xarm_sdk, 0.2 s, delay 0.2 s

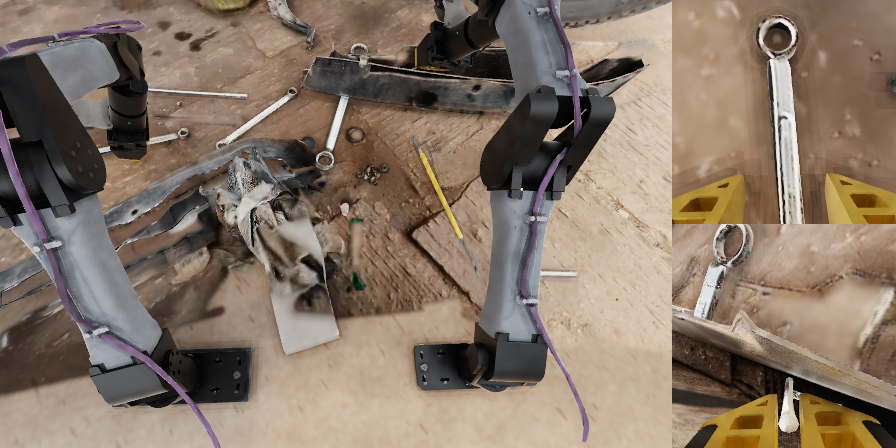R 597 -205 85, 38 43 -82, 19 -90 -39, 7. L 450 425 14, -4 52 -86, 98 18 6, 37. Camera 59 4 584, 33 -3 -94, -3 -100 2
right.set_servo_cartesian([596.7, -205.0, 85.3, -154.6, -25.2, 0.2])
right.set_gripper_position(62)
left.set_servo_cartesian([449.8, 424.7, 14.3, 176.0, -31.0, 102.7])
left.set_gripper_position(340)

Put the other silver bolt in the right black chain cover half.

right.set_servo_cartesian([596.8, -205.0, 85.4, -154.6, -25.2, 0.2])
right.set_gripper_position(161)
left.set_servo_cartesian([448.5, 423.0, 8.5, 176.2, -30.0, 103.0])
left.set_gripper_position(291)
